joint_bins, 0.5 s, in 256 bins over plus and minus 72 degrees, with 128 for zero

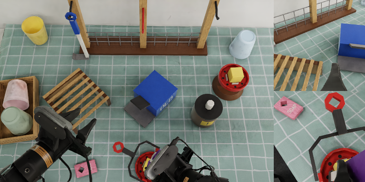R joints 76 67 -30 -48 24 61, 133 -35 113, 44 52 -73, 78 -62 2, 43. L joints -40 42 -25 29 13 -32, 221 144 203, 75 -51 -42, -56 -83 0, 44. Camera -4 -1 862, 41 2 -91, 2 -100 -2

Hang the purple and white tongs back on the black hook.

129 122 115 149 143 105 102 128 128 128 128 128 128 111
